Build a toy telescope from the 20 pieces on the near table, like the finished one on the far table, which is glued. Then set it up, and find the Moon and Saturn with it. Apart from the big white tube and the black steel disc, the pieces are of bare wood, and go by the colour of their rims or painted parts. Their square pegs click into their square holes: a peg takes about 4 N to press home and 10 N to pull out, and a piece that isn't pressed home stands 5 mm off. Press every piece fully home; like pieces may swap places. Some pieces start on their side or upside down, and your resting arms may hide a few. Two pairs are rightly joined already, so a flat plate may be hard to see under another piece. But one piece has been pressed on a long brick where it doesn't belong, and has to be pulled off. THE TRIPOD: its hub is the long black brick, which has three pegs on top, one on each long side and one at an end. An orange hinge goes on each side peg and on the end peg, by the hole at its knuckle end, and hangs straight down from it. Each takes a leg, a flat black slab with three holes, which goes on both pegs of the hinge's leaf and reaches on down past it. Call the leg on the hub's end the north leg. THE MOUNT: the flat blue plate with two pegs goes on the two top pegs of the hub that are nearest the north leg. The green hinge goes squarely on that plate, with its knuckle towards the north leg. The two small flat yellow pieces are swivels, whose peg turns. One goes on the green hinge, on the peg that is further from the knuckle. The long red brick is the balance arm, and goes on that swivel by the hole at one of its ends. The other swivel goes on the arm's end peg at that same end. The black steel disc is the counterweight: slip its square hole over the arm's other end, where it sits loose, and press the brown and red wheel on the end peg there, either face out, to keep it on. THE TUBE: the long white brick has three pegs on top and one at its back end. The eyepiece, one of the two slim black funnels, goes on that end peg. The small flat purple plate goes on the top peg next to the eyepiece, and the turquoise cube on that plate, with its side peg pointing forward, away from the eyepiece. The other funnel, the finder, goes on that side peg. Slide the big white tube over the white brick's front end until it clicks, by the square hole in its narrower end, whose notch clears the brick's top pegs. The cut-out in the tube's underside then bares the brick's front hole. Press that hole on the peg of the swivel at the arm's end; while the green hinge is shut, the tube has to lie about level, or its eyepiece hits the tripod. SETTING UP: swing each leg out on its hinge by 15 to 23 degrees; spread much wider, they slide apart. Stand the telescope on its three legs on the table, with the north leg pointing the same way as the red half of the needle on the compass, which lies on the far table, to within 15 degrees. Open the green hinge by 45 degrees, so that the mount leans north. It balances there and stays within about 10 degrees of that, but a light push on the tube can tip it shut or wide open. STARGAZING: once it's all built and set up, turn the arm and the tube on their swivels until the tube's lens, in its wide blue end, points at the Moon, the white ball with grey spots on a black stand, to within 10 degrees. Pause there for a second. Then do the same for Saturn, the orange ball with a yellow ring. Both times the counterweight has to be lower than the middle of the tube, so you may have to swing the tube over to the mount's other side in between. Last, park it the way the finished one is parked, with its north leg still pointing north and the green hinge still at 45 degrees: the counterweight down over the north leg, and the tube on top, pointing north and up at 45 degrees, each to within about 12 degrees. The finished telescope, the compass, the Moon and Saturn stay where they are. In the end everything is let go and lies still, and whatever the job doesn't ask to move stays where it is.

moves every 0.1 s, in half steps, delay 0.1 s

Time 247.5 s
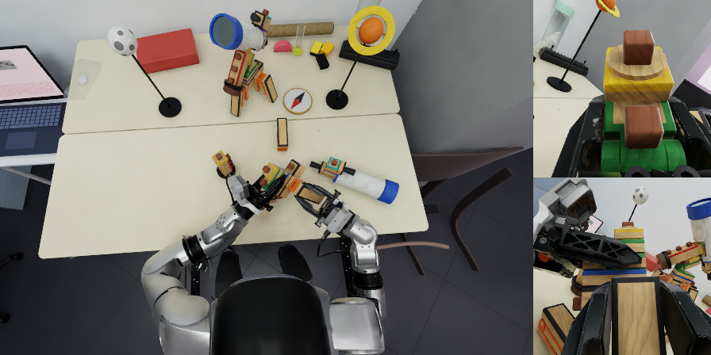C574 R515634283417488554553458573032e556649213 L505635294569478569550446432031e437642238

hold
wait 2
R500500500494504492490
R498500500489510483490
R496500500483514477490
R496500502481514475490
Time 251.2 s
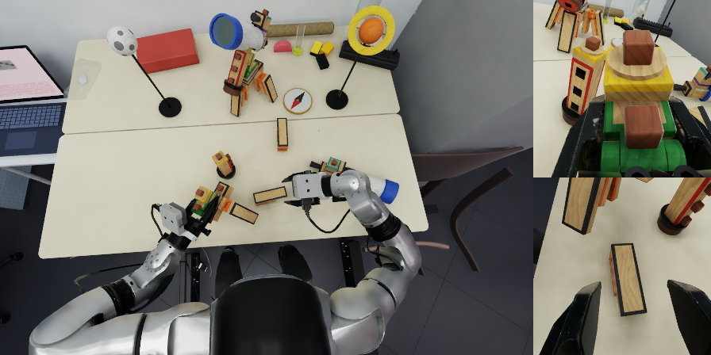C574 R505648284422562498487487598048e566628248 L462639281548520585586472458031e419602218

R440566503483488479500 L445538515486496531490
R452552505491492485500 L455536515488498529490
R472536506496496492500 L463526516491498523490
R479520509 L469520512493496518490
R491506510 L475512509497496512490
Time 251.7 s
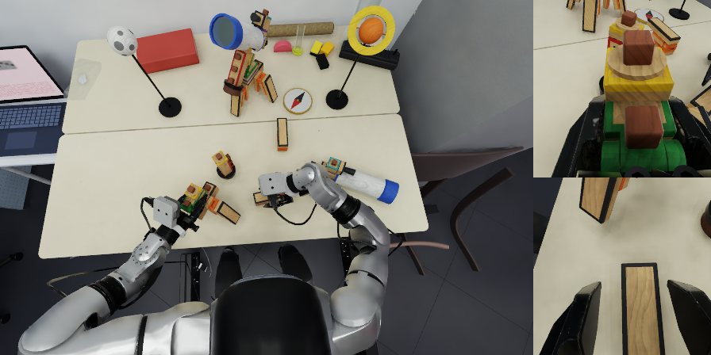C574 R493661282430570482477502597048e554631257 L455644283543535583590485459031e420597219

R493496510 L482508507500496508490
R497492510 L484504505500496506490
R497490510 L484504505
R497490510 L484502503
R497490510 L486502503
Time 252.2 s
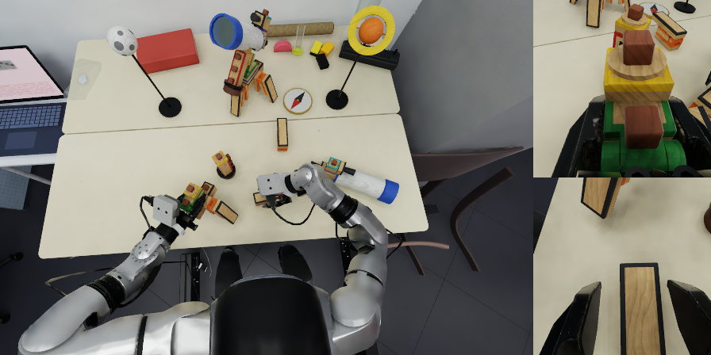C574 R493662283431570482476502597048e553631257 L454645284542537583590487460031e420597219

R498492508 L488502503
R498492506 L492500504
R498494504 L494500502
R498496502
hold
